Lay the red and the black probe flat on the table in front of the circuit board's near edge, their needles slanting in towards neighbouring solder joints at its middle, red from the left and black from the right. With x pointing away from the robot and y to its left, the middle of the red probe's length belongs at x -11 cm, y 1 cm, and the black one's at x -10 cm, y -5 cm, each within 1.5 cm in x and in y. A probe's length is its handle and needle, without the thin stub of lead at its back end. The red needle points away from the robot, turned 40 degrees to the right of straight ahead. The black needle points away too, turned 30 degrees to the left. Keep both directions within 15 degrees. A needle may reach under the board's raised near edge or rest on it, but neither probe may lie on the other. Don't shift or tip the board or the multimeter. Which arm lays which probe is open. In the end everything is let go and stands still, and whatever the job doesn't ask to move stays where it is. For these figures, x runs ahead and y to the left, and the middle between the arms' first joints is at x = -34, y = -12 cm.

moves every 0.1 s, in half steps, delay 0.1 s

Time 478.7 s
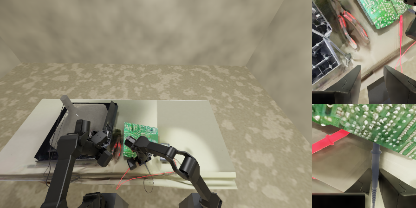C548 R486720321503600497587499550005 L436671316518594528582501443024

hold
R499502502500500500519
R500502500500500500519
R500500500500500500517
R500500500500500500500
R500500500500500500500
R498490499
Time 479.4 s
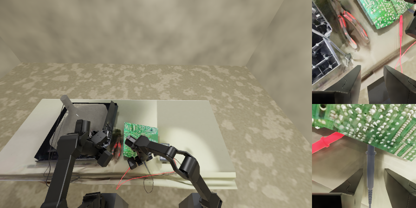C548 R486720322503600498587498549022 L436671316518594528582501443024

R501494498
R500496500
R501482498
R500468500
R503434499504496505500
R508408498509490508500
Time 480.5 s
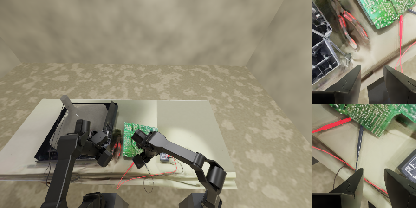C548 R496689319488598513577501564022 L436671316518594528582501443024

R615434463518482513500
R588456472513488510500
R557476481506494506500
R525490490
R509496496
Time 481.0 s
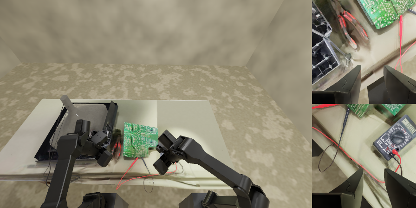C548 R517676313478595522570500571022 L436671316518594528582501443024

hold
hold
hold
hold
hold
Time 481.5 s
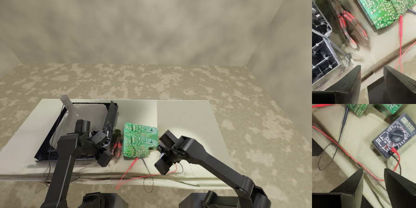C548 R517676313478595522570500571022 L436671316518594528582501443024

hold
hold
hold
hold
hold
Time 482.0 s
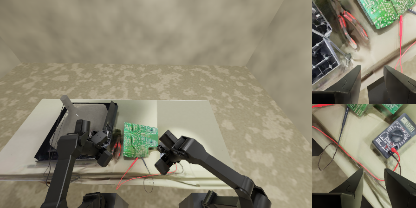C548 R517676313478595522570500571022 L436671316518594528582501443024

hold
hold
hold
hold
hold
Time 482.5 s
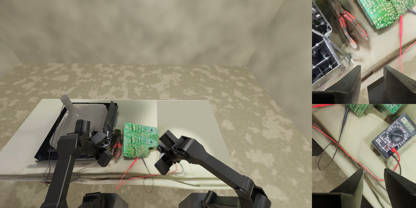C548 R517676313478595522570500571022 L436671316518594528582501443024

done
